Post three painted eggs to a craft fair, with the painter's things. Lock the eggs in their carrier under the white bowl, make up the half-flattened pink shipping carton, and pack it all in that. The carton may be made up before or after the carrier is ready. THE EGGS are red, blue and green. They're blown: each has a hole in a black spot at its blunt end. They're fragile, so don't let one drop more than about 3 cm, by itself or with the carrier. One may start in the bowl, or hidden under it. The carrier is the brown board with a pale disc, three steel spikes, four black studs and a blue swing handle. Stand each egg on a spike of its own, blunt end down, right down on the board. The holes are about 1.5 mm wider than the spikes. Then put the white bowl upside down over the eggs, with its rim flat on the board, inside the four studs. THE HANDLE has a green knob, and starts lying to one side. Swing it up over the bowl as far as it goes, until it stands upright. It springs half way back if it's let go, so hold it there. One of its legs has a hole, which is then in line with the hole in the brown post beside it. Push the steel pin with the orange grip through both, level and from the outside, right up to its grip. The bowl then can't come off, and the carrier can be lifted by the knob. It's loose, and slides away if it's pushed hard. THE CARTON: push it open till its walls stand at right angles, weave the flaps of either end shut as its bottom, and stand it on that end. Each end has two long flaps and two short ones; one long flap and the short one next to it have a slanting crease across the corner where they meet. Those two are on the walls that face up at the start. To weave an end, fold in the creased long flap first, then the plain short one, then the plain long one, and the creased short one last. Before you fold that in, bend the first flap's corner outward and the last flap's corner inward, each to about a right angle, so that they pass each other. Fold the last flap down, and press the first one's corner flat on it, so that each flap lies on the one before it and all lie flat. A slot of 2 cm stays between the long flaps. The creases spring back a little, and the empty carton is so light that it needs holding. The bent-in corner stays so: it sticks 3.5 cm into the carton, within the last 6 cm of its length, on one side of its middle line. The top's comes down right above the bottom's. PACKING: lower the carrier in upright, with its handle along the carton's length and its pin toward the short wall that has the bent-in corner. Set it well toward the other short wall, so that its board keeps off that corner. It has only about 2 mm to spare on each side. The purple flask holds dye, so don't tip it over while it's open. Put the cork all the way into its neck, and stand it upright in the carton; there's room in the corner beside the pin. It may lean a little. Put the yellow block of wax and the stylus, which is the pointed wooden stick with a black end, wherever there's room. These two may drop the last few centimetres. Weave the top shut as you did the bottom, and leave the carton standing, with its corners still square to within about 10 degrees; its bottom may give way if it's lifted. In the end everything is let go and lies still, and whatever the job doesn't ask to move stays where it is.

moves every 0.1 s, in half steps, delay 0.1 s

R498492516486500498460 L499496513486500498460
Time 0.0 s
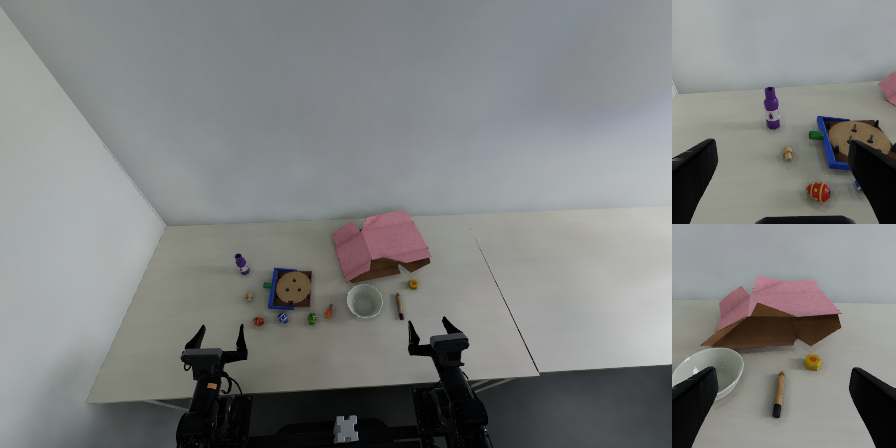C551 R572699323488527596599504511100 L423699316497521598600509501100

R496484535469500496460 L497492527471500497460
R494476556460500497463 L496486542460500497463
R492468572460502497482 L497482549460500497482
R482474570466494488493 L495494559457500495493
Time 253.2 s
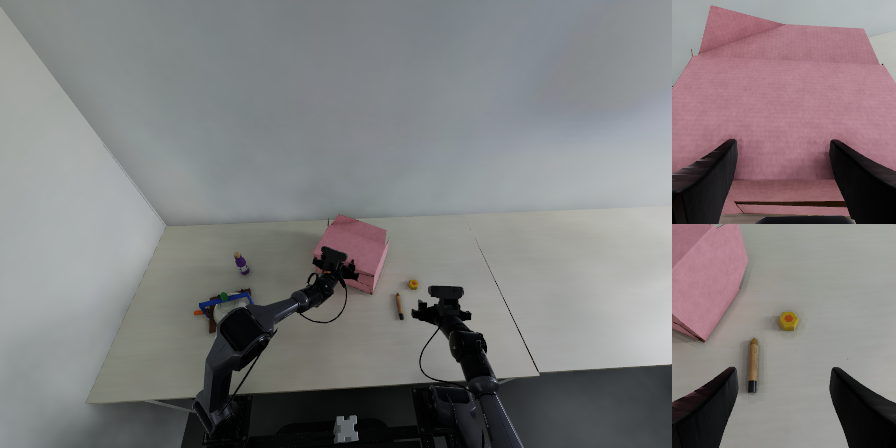C551 R581704338501571571600503496070 L512712382537550579591499458070

L502546484490502502500
L502554484492502503500
L493550460492502503500
L481544436490502502500
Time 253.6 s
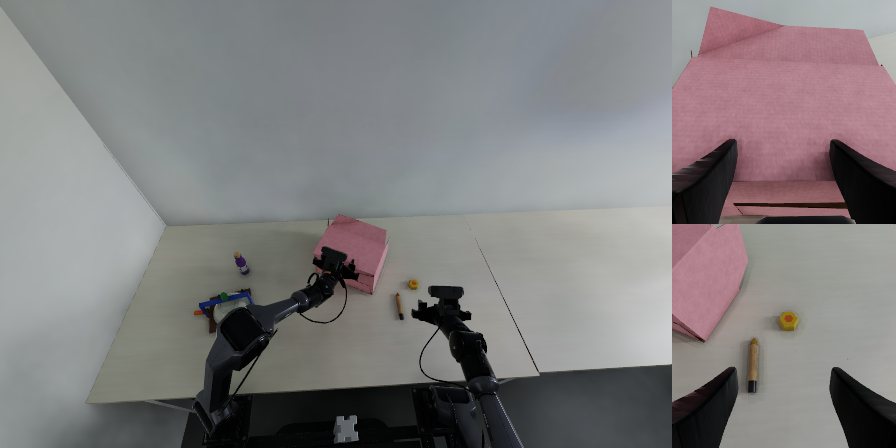C551 R581704338501571571600503496070 L512712383537549579591499458070

L472542417490502504500
L468540409491502505500
L468548409494502504500
L468552411497502503500
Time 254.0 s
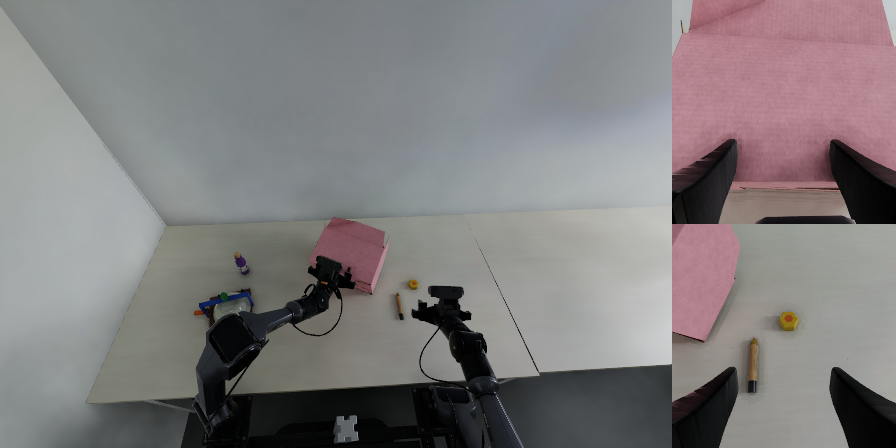C551 R581704338501571571600503496070 L508712373537548580591498459070

L472562417
L475570420497504503500
L478582428496506505500
L480592433493506506500
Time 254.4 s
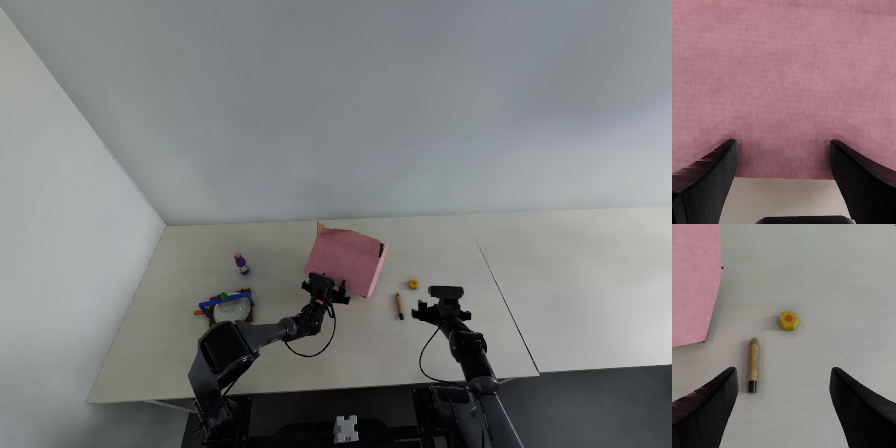C551 R581704338501571571600503496070 L503718361537546581592497460070

L483594441495506507500
L485576453
L490564466
L494560472506500496500
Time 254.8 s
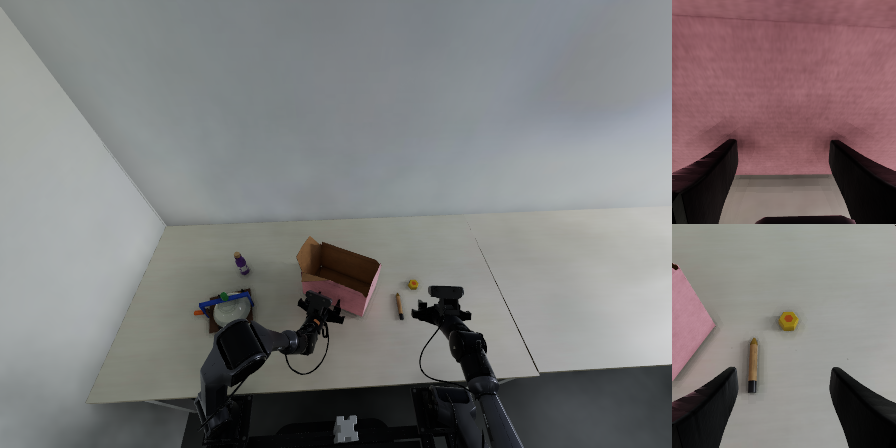C551 R581704338501571571600503496070 L499733352536551578591499458070

L499538482506500496500
L493500469
L487468458
L481450447
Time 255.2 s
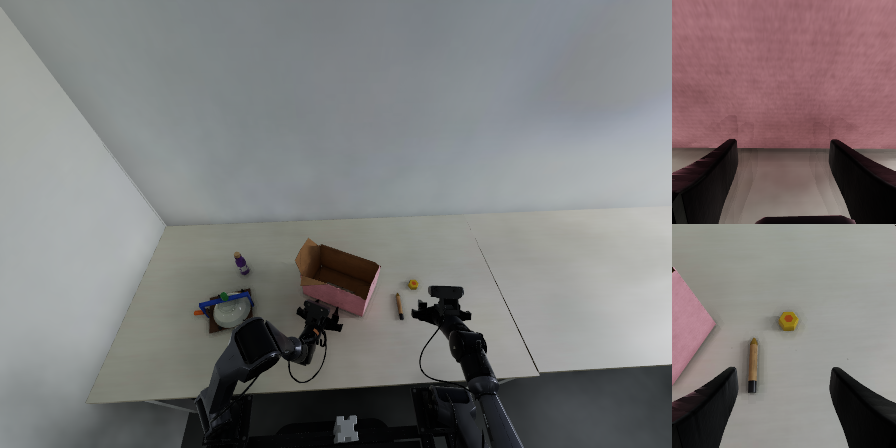C551 R581704338501571571600503496070 L498739348537550579591498459070

L477442445
L483458463
L489478478
L493492491
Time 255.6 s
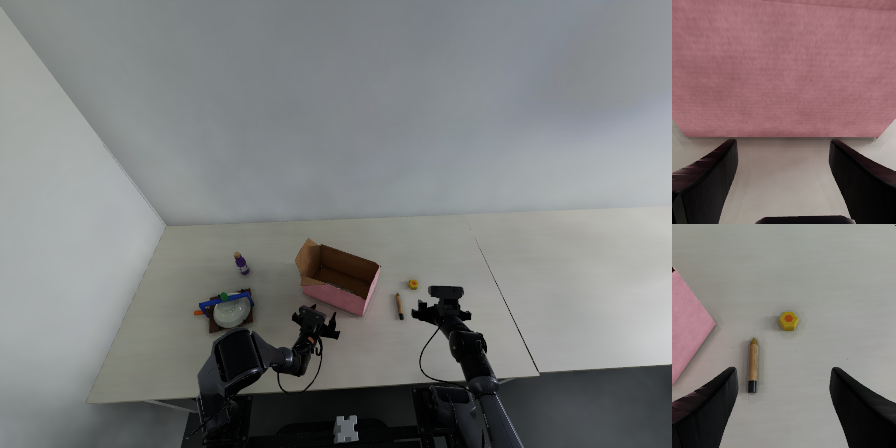C551 R581704338501571571600503496070 L495732341537548579591498458070

L496494494
L496494494
L498494495
L498494495
L498494495
L498494495
L498494495
L497494497
L499496497
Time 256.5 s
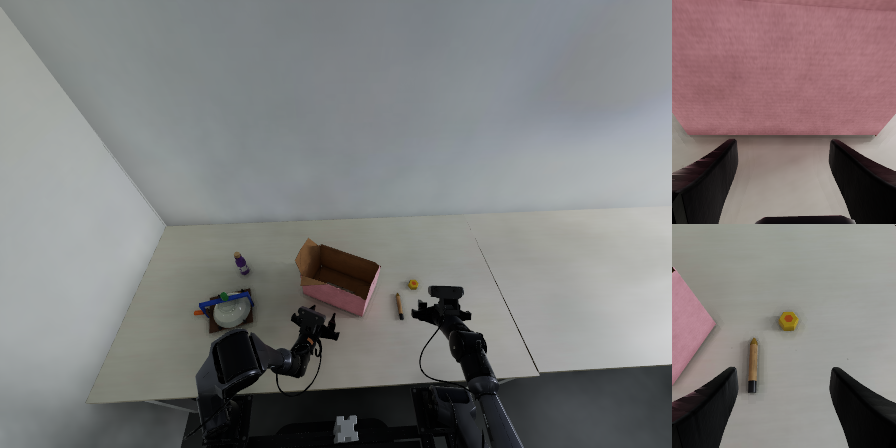C551 R581704338501571571600503496070 L495731341537548579591498458070

hold
hold
hold
L499496502
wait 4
L515492491490502487477
L532486481481502473477
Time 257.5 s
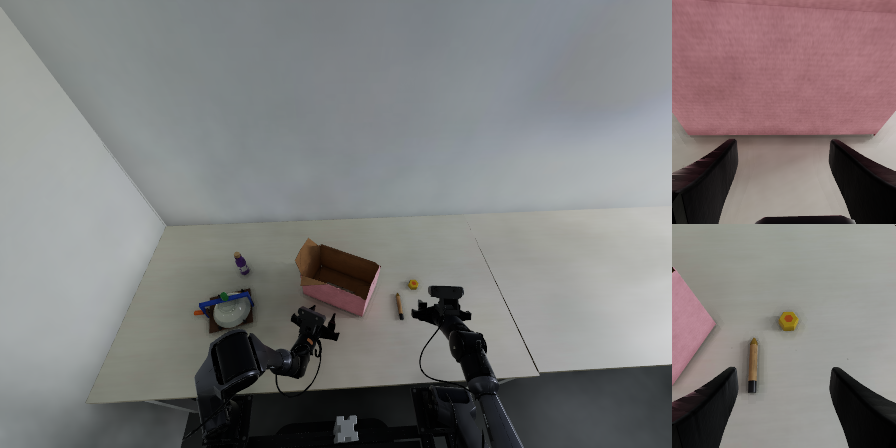C551 R581704338501571571600503496070 L495731340538548579591498458064

L543482470470502464488
L551482467465502459500
L553476466465504459500
L555472466464502461500
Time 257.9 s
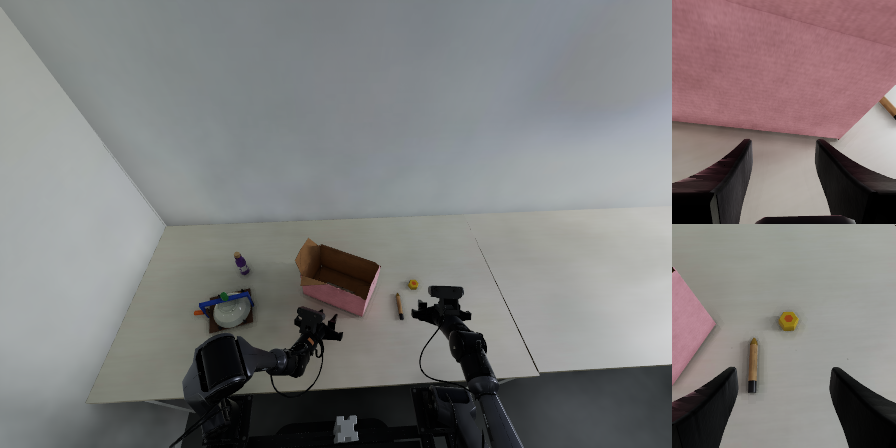C551 R581704338501571571600503496070 L502727335548551571588472461047

L552470468461502462500
L550468469461500464500
L545466469458500465500
L540466471457498467500
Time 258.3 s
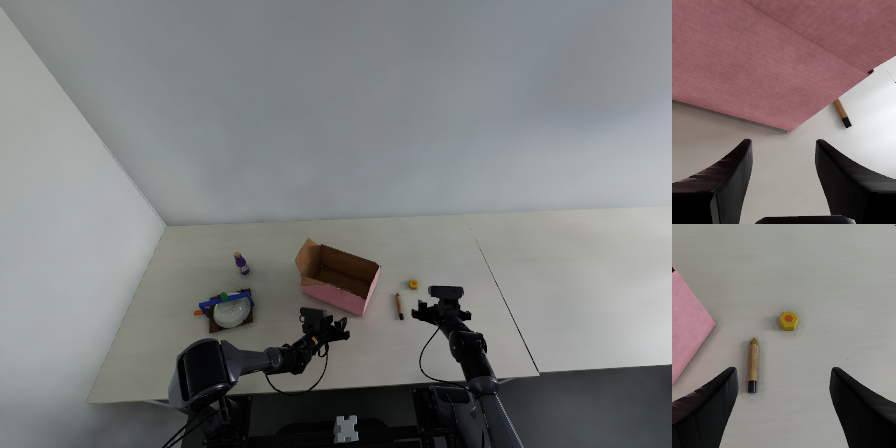C551 R581704338501571571600503496070 L509723330558553562581450468047

L534464475456494471500
L531462478456492475500
L524460484455490479500
L521460487455488479500
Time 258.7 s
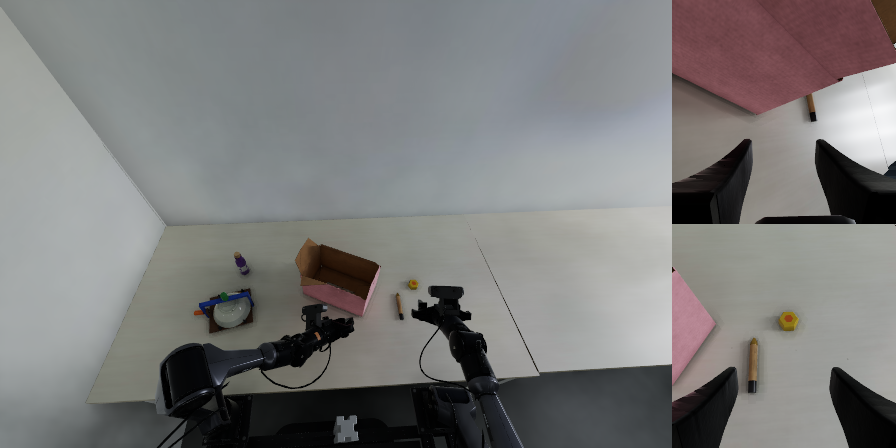C551 R581704338501571571600503496070 L515717326564557552572432485047

L516460492454486481500
L515460495453484483500
L512456498452484485500
L511454500452482486500
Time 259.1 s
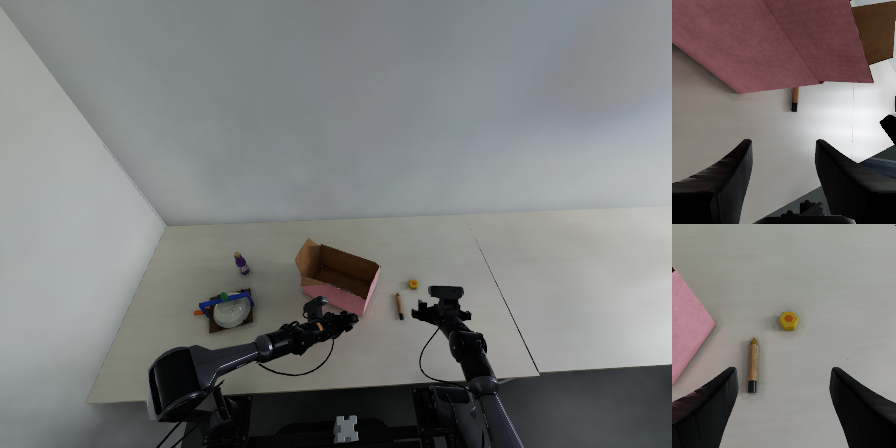C551 R581704338501571571600503496070 L518711324567561542564424508047

L504454506453480489500
L499456513456480492500
L489460521457476495500
L481464529457474499500
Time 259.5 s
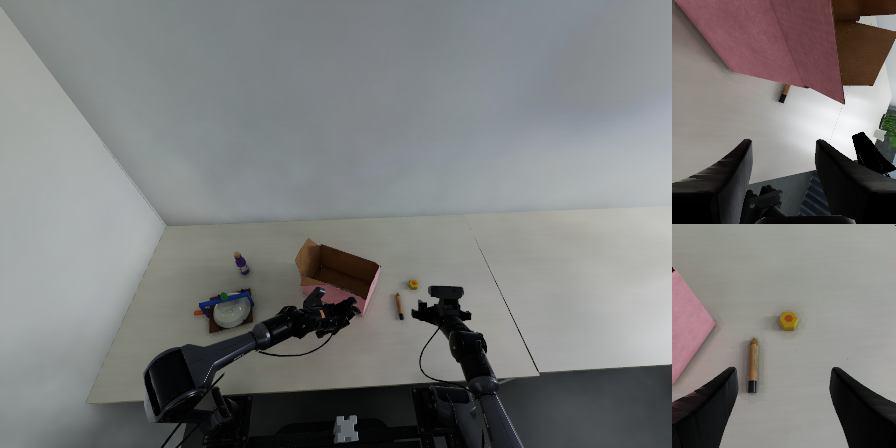C551 R581704338501571571600503496070 L519703325567566534556425536047

L471472540459470505500
L465480544460466507500
L461490547465466511500
L461496542469468511500
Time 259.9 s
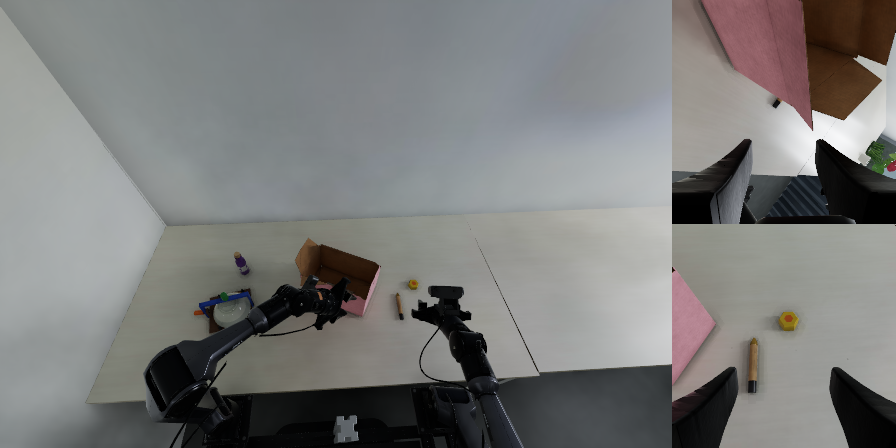C551 R581704338501571571600503496070 L515696331562572531547434559047

L465500537476472512500
L468504530481478509500
L472504525485482509500
L476506522488486508500
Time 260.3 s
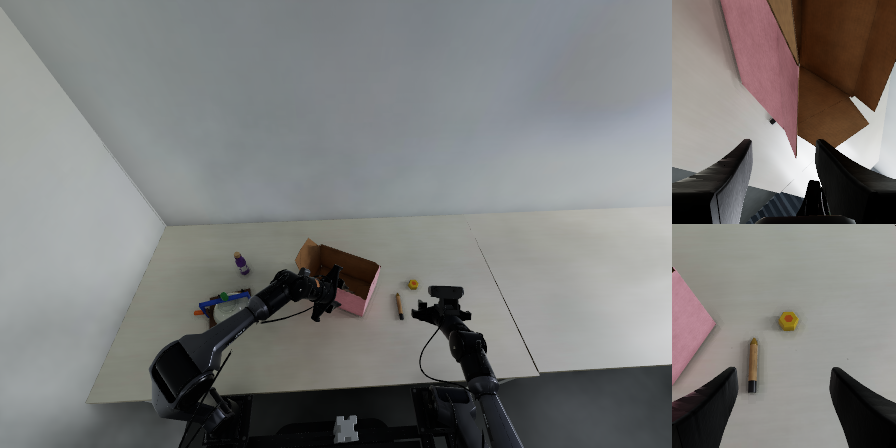C551 R581704338501571571600503496070 L510694338554578531538444574047

L481506520488488508500
L482506518489488506500
L482506518491488507500
L480506518491490507500
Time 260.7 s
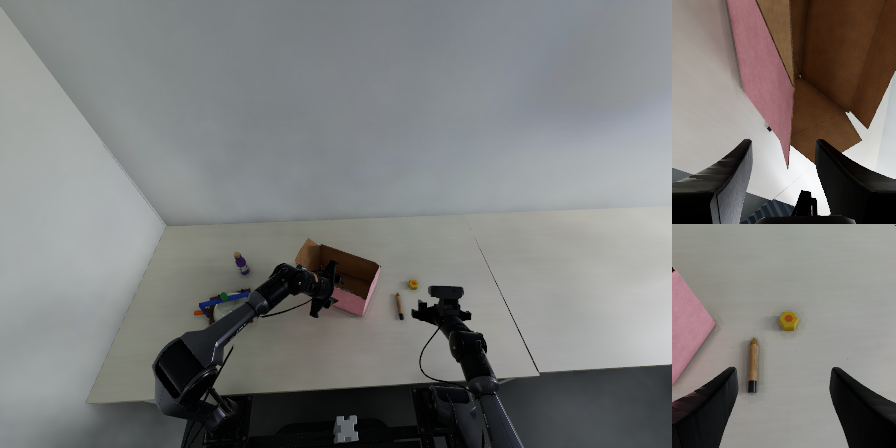C551 R581704338501571571600503496070 L508694340551580531534448579047

L483506515492492508500
L487508510493494506500
L491508507496496505500
L493508506496498505500
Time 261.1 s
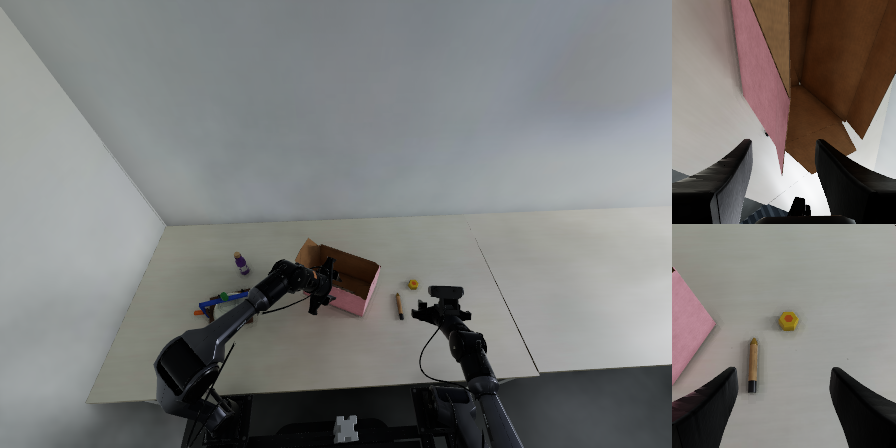C551 R581704338501571571600503496070 L506694341549581531532450581047

L493508506
L494508504
L494508504
L494508504
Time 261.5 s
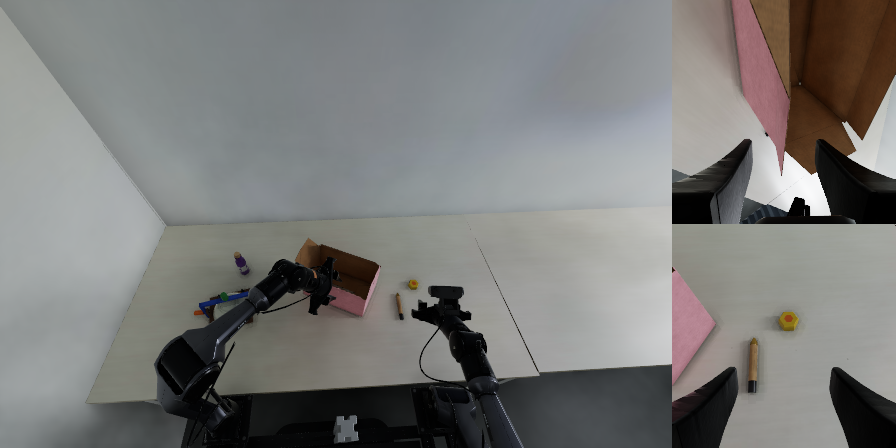C551 R581704338501571571600503496070 L506694341549582531532450581047

L494508504
L493508506
L494508504
L494508504
L494506504
L494506504
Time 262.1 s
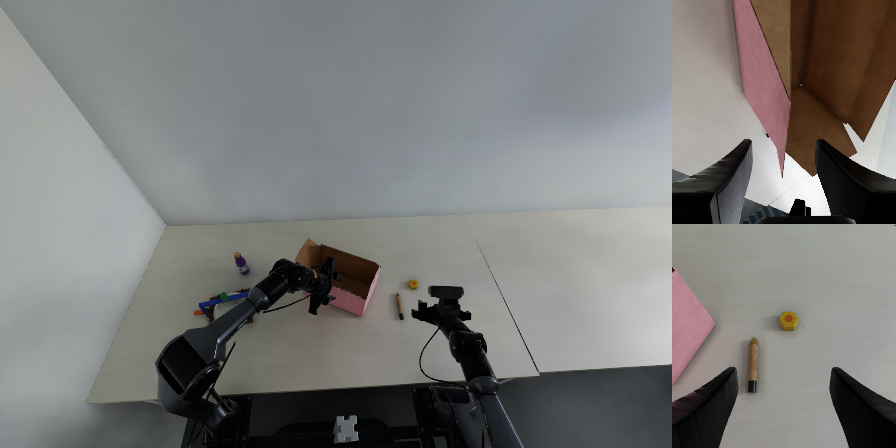C551 R581704338501571571600503496070 L506694342548582531532451581047

L497506503
L497506503
L497506503
L497506503
L497506503
L497504503
L495504502
L497504503
L497506503
L495506502
L495506502
L495506502
L502522505499502502500
L508536506
L514542508500504500500
L513532505
L514526504
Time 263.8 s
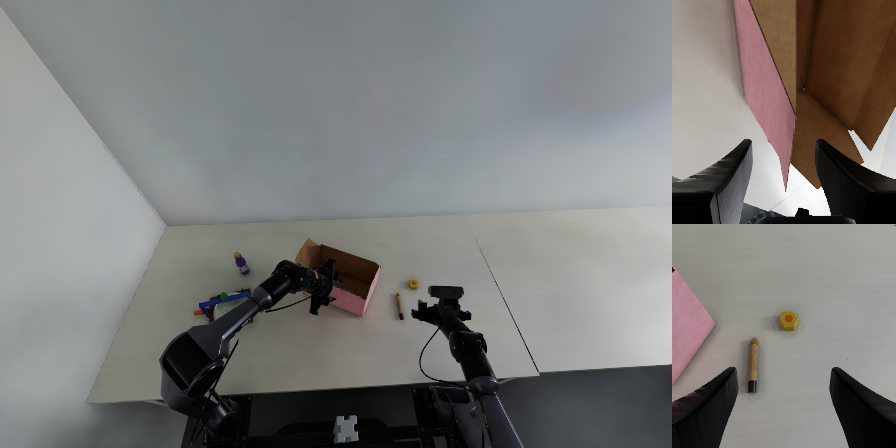C551 R581704338501571571600503496070 L507699343548583530533452581047

L514522504
L516522504
L516522502
L514522502
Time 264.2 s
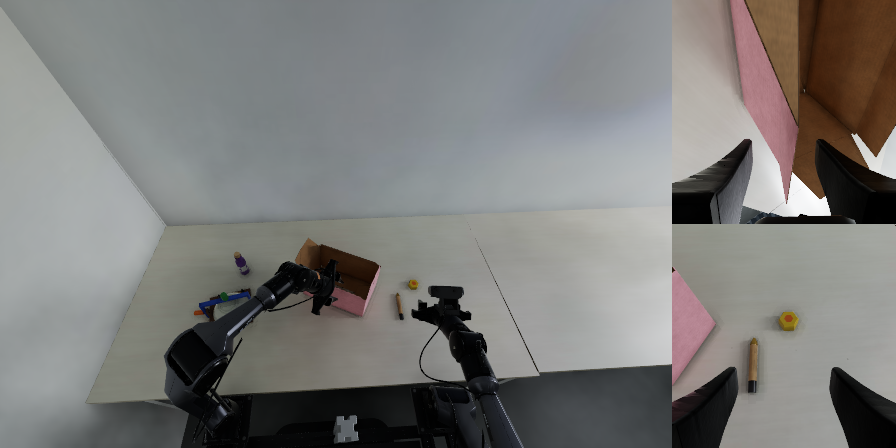C551 R581704338501571571600503496070 L508701344548582530533451581047

L514520502
L514520502
L512516498
L508512497
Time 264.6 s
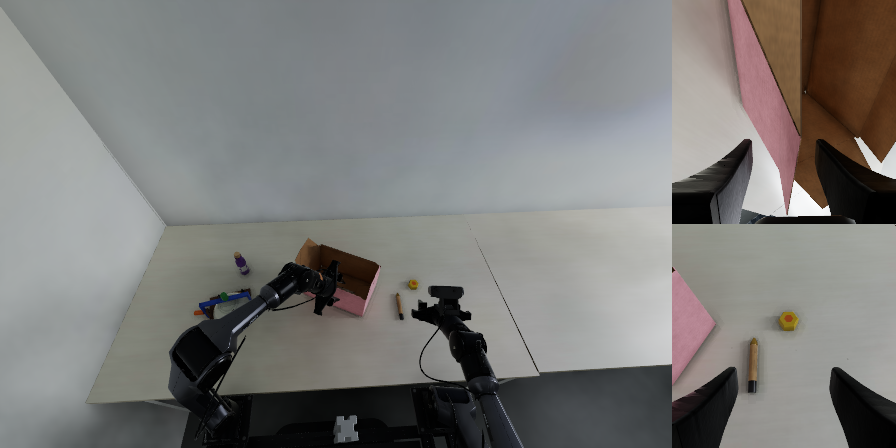C551 R581704338501571571600503496070 L509704345548582530533451581047

L506508496
L506506496
L506506496
L506506496
L506506496
L506506496
L503504497
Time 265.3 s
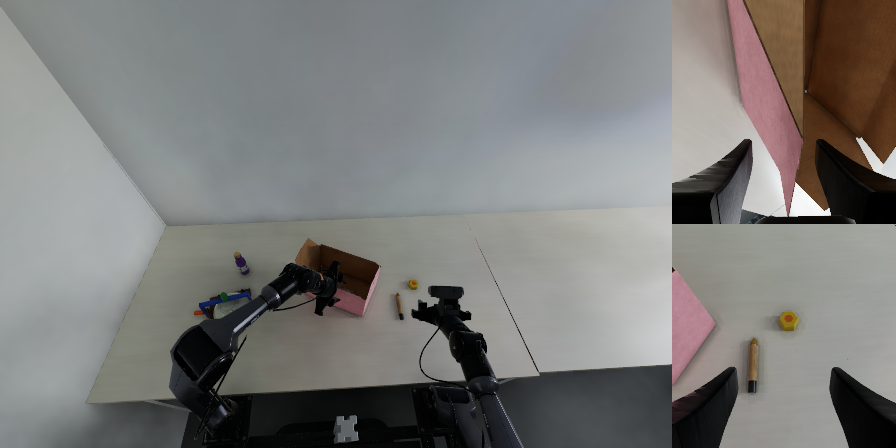C551 R581704338501571571600503496070 L510704344548582530533451581047

L503504499
hold
hold
R500500500500500500460 L500500500500500500460
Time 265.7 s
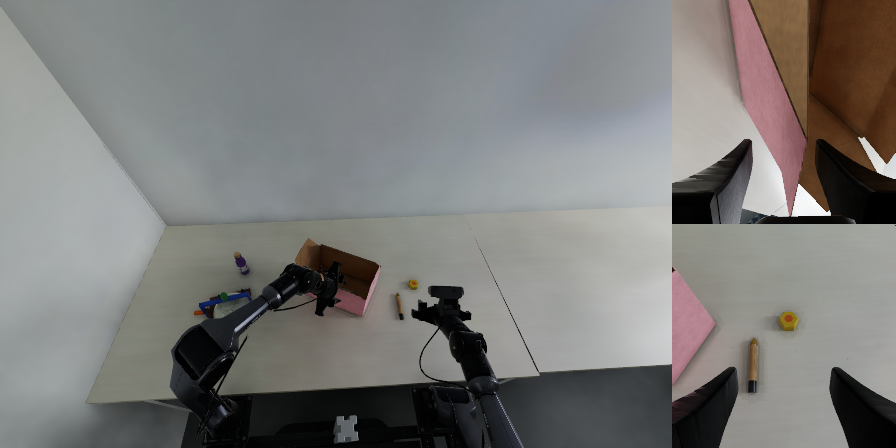C551 R581704338501571571600503496070 L510705344548582530533452581047

R500500500500500500460 L500500500500500500460
R500500500500500500460 L500500500500500500468
R500500500500500500464 L500500500500500500487
R500500500500500500477
